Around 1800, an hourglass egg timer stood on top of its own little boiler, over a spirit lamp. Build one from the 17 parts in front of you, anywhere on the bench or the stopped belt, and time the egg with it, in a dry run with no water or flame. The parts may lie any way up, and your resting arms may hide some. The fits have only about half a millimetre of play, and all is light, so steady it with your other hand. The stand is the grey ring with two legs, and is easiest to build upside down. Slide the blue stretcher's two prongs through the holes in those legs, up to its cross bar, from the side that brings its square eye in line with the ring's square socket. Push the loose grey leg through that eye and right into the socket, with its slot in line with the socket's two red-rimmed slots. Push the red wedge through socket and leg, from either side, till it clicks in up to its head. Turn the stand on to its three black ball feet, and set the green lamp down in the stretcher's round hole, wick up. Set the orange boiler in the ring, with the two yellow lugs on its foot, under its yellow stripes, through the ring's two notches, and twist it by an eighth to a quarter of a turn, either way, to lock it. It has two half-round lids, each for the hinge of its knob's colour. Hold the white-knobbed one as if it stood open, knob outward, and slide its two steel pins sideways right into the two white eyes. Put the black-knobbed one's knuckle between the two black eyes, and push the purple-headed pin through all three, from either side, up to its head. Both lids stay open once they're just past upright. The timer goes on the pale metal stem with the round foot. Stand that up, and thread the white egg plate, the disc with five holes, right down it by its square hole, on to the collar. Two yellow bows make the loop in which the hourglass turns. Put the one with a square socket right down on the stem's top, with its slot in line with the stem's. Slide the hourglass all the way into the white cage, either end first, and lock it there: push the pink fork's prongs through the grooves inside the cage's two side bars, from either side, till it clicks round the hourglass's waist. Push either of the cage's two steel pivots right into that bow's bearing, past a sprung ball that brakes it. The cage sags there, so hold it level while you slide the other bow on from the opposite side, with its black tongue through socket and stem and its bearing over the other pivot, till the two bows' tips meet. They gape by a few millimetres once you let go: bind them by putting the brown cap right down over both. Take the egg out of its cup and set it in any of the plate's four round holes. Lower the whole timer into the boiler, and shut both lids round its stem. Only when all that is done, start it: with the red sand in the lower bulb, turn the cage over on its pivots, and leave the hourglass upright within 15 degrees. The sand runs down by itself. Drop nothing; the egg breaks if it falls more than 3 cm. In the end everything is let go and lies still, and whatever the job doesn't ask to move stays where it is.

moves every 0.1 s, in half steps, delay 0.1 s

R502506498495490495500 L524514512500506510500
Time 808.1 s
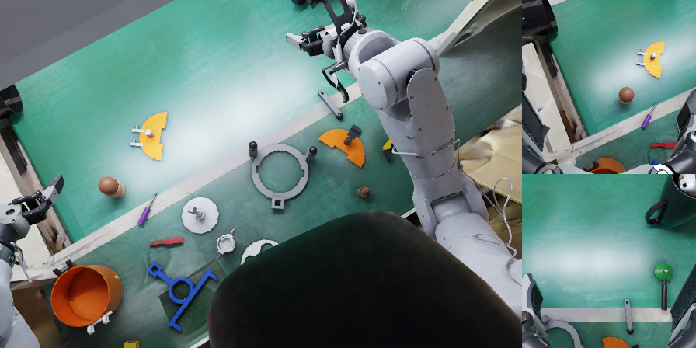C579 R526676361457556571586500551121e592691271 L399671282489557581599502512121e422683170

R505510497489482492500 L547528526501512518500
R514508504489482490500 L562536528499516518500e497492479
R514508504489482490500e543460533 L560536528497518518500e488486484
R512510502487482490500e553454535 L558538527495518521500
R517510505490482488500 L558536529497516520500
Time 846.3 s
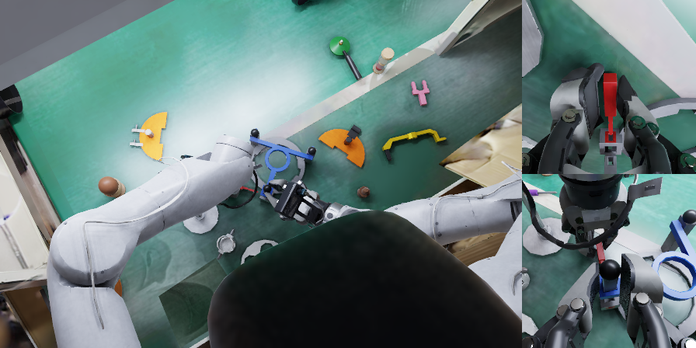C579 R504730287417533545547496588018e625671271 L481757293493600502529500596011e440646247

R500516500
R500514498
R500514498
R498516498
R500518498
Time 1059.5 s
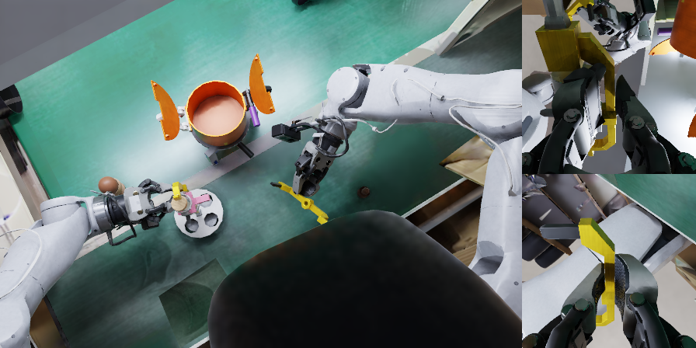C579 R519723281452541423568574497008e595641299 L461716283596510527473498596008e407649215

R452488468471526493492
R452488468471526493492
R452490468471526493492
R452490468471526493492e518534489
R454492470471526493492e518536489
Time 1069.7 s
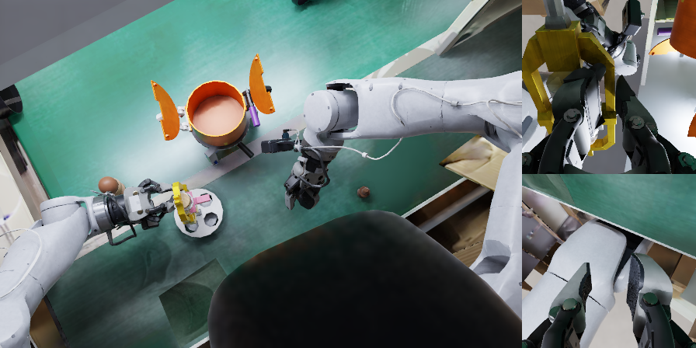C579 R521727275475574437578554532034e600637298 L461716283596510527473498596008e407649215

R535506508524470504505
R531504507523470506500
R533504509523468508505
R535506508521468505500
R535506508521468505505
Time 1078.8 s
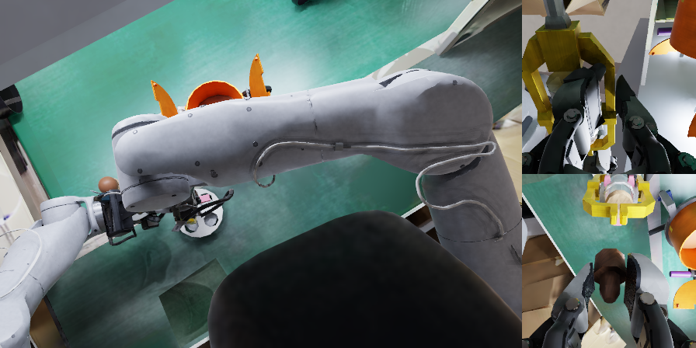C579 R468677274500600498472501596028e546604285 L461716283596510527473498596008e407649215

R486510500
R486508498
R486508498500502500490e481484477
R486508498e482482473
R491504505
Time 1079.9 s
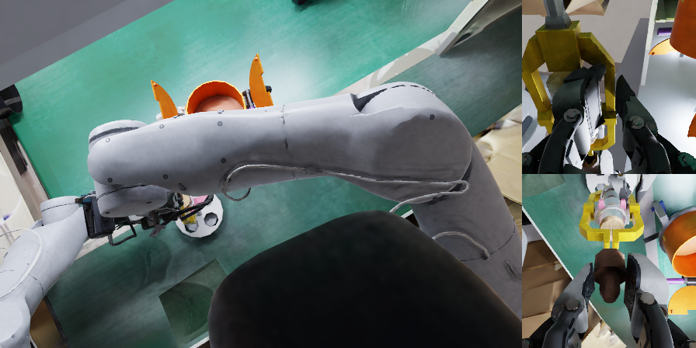C579 R462679274500600500473500596028e539601278 L461716283596510527473498596008e407649215

R498510500
R498512500501502496490
R500512500e490492486
R500512500e494490487
R501512504
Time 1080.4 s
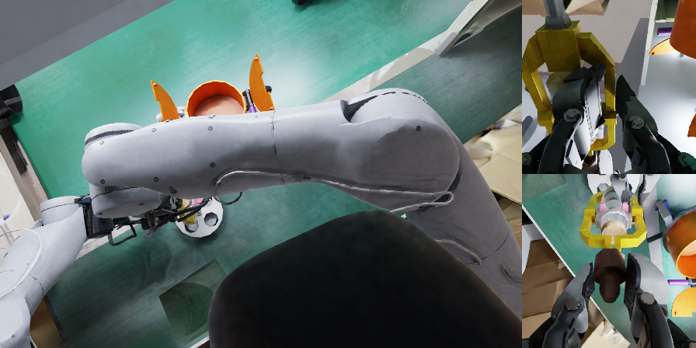C579 R462681274503600500475501597028e537601276 L461716283596510527473498596008e407649215

R500514500
R500512498
R502512500
R502516500
R502514500
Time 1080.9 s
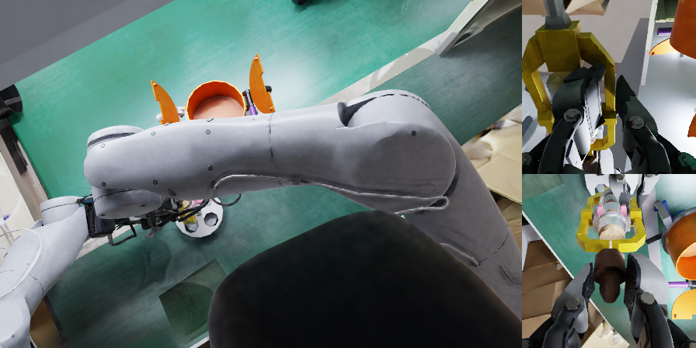C579 R462683274503600500475500597027e536601276 L461716283596510527473498596008e407649215

R500500500
hold
hold
hold
hold
R500508500
R502514500
R500500500
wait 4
R502496500
R504490501
R504492501
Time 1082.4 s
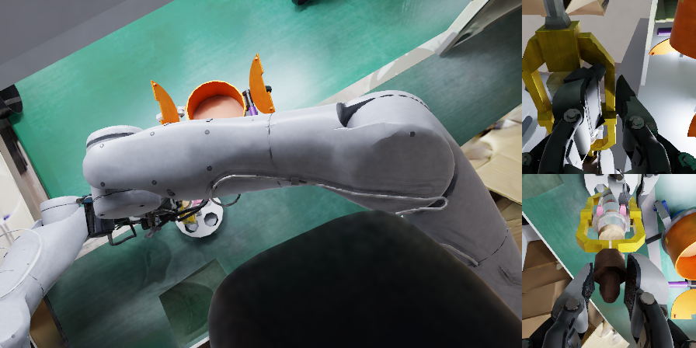C579 R462683274503600500475500597028e536601276 L461716283596510527473498596008e407649215

R500492502
R498496500
R498496500
R498496500
R498496500
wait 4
R500502500502500502490
R500506500
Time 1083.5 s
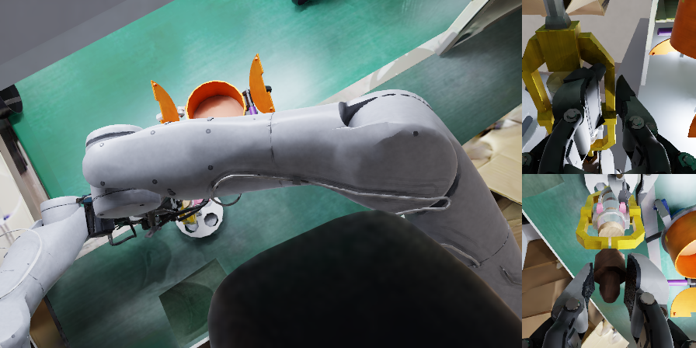C579 R462682274503600500475500597028e536601276 L461716282596510527473498596008e407649215

R502512500
R500516502
R502514502
R500516500
R500520498
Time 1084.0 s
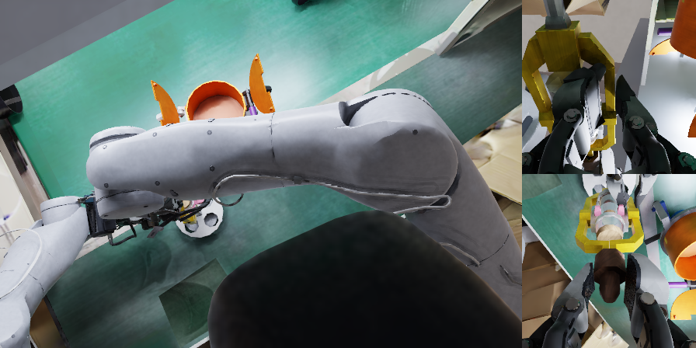C579 R462684275502600501475499597028e536601276 L461716282596510527473498596008e407649215

R500500500
R500500500
hold
hold
hold
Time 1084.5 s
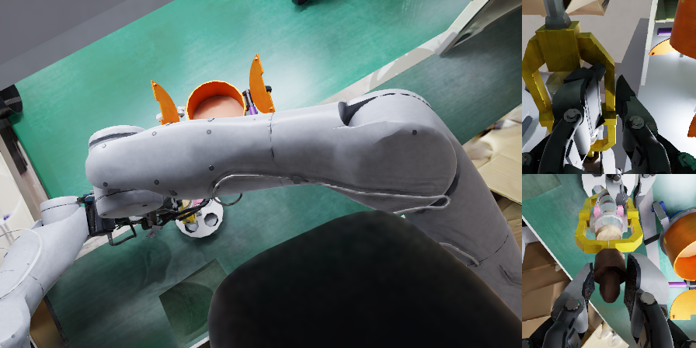C579 R461684275502600501475499597028e536601276 L461716283596510527473498596008e407649215

hold
R500510498
R502514498
R502514498
R500500500
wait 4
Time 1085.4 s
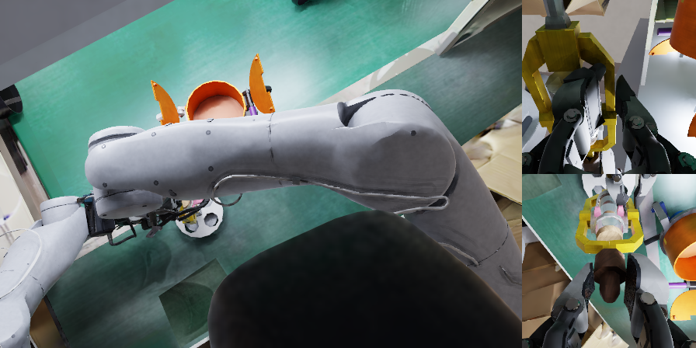C579 R461684275502600501475499597028e536601276 L461716283596510527473498596008e407649215

R502496498
R505490497
R503492496
R500494500
R500496500
R500496500
R500496500
R500496502
hold
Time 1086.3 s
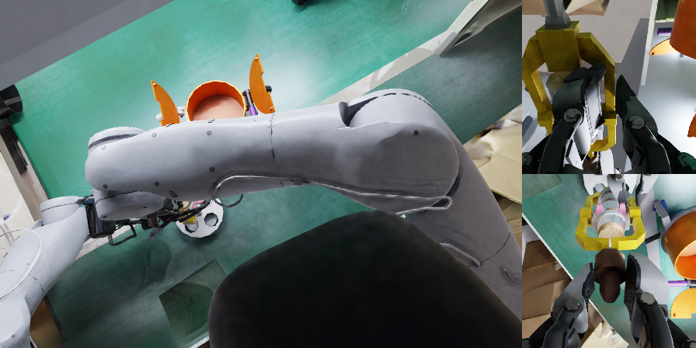C579 R462683274502600501475499597028e536601276 L461716283596510527473498596008e407649215

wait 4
R498502498498500500490
R498504498
R498510500
R498514500
R500514500
R500516500
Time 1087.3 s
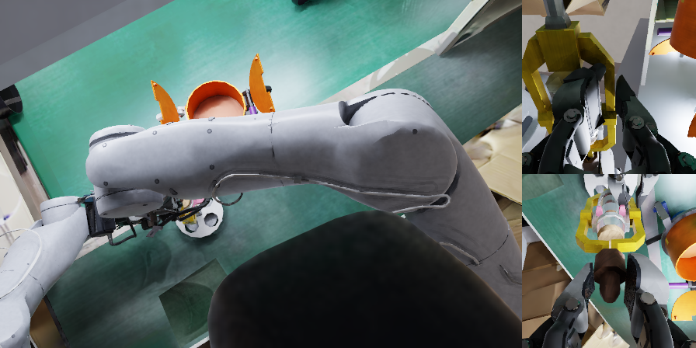C579 R462684274502600500475500597028e536601276 L461716283596510527473498596008e407649215

R500520498
R500500500
hold
hold
hold
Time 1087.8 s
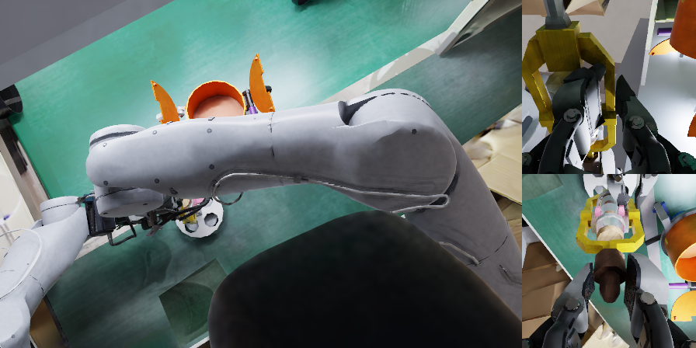C579 R461684275502600500475500597028e536601276 L461716283596510527473498596008e407649215

hold
R500508500
R500514500
R500514500
R500500500
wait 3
R500494500500502498490
R498486498
R498488500500516498490
R496494499500530500490
R498498502500534500490
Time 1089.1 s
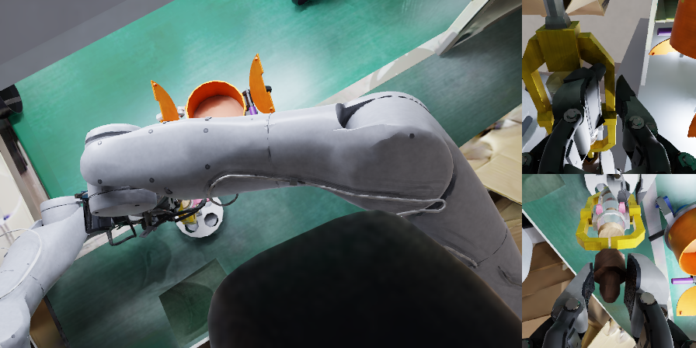C579 R461683274504600500483501599028e535601275 L461716283596510527473498596008e407649215

R500498502502534500490
R500498502502534500490
R500498502502534502490
R500498502502534502490
R500498502500534500490
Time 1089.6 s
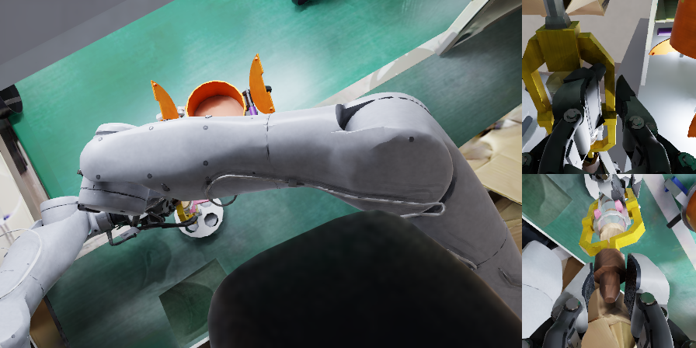C579 R461683274503600500515500599028e535601275 L461716283596510527473498596008e407649215

R499498504500534500490
R499498504502534500490
R500498502502534500490
R500498502500534500490
R500500500500518500490
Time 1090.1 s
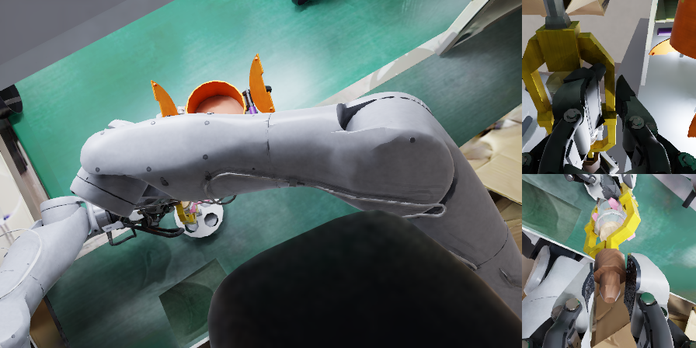C579 R461682274503600499546499589028e535601275 L461716283596510527473498596008e407649215

hold
hold
hold
R498502500502502502490
R498504500502504502490
R500508498
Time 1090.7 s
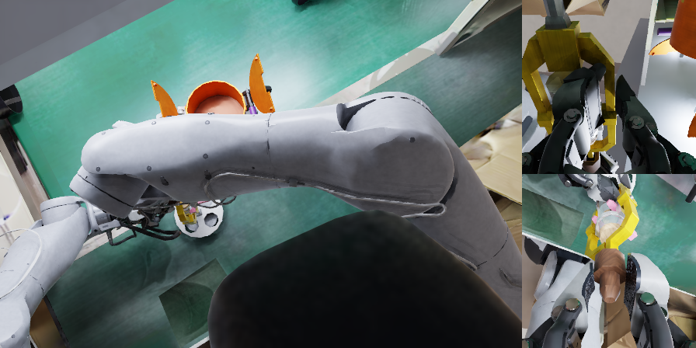C579 R461683274503600500550499586028e535601275 L461716283596510527473498596008e407649215

R498512500
R500512500
R500512502
R500514502
R500514502
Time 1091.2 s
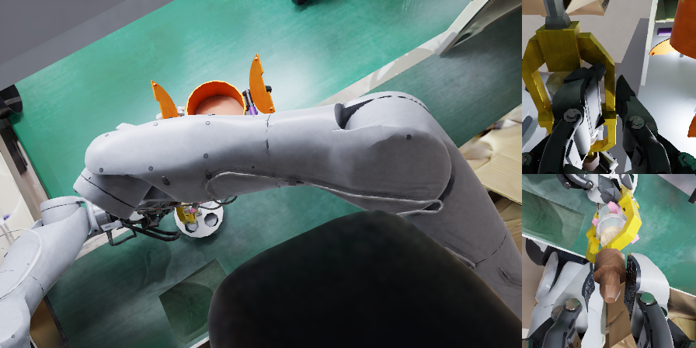C579 R461685274502600499551499586028e535602275 L461716283596510527473498596008e407649215

R500514502
R500514502
R500512502
R500508502e503510509
R500504502e503510509
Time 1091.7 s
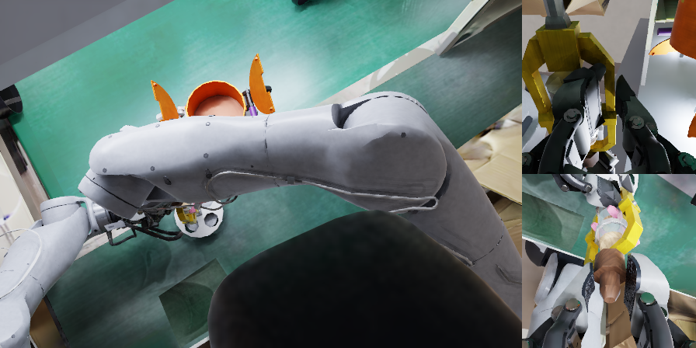C579 R461688274502600499551499586028e535603276 L461716283596510527473498596008e407649215

R500500500
hold
hold
hold
R500500500500500500518 L500500500500500500514
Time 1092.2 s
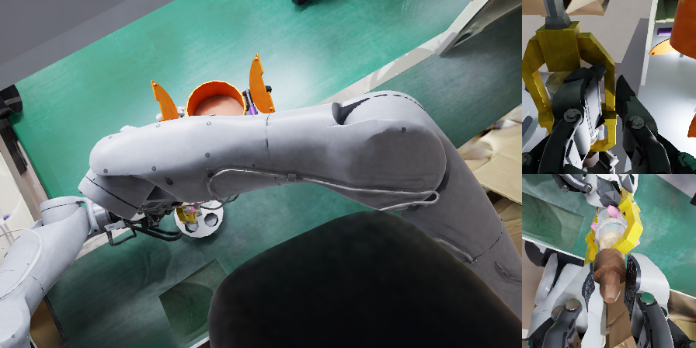C579 R461688274502600499551499586028e535604277 L461716283596510527473498596008e407649215

R500500500500500500518 L500500500500500500506
R500500500500500500513
hold
hold
hold
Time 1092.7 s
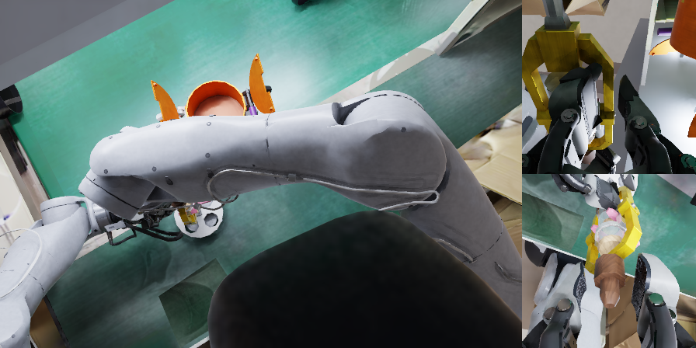C579 R461688274502600499551499586044e535604277 L461716283596510527473498596014e407649215

hold
L500500502
L499500504
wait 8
R500472500 L488498496
R498444500 L477498492
R497436504503496509500 L460484482500490502500
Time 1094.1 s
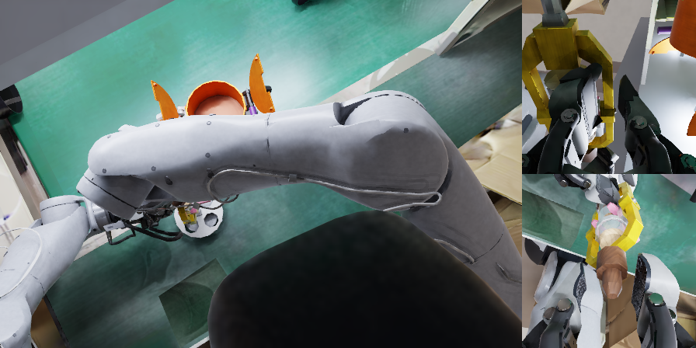C579 R462685274503600499551499586044e537603277 L460716283596510527473498596014e406648214

R499446504503494517500 L451466474500480502500
R508478501502488525505 L460458473496484510500e457452416
R512504502503486531505 L473462478491492521500e465446424
R520518501503484533512 L483472493490502527500
R520518501503484533509 L489488504489510529500
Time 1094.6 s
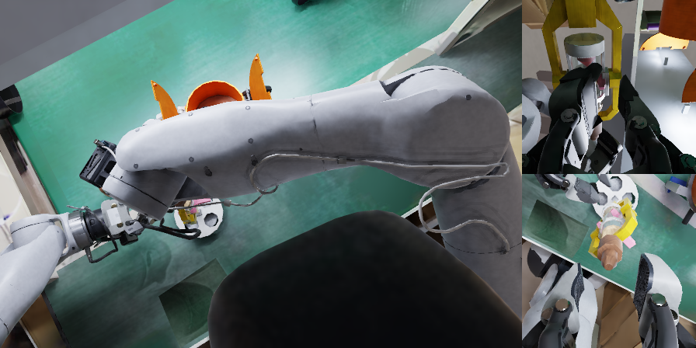C579 R462678275482598503543505590050e548598283 L451711277591522535464501593014e399640201

R518518501501484533515 L493500509489516531500
R518518499501484533511e577540549 L491502507487516532500
R520520499503486533517e578546545 L493502509487518532500
R519522497501484533511 L493502509487518530500
R518522499501484531517 L490504511489520531500e518454551
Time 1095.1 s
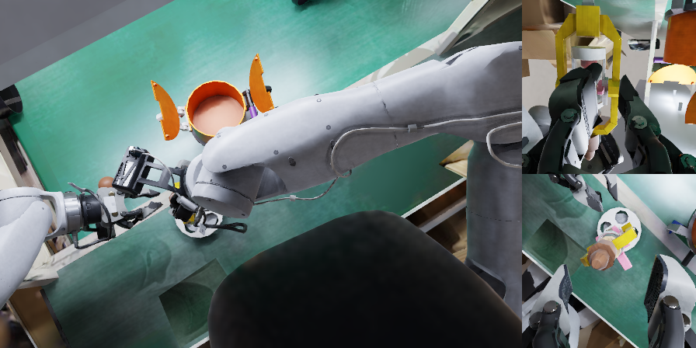C579 R464682276452588502526512596073e568606294 L449712278585551518477505597014e399631204

R520524503501486531512 L488506510489520531500e523450558
R520524499503486533517 L487508508489522533500
R522524501501486531512 L485508508489522531500
R522524499501486531509 L484510510493524529500
R520524503503486533500e562558508 L482512509495526530500
